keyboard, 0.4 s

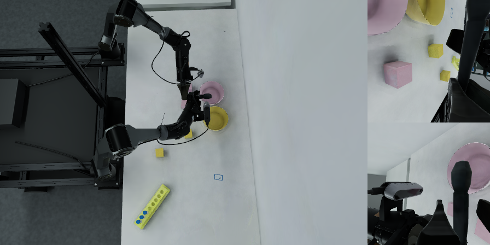R 62 1165 473, 34 47 81, 10 84 -53, 48. L 7 1172 479, 8 53 -84, -7 -84 -54, 12. Camera 1297, 0 96 29, 100 0 0

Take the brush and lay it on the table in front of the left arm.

R> a10 r12 s21 k2 j1 L> a1 x12
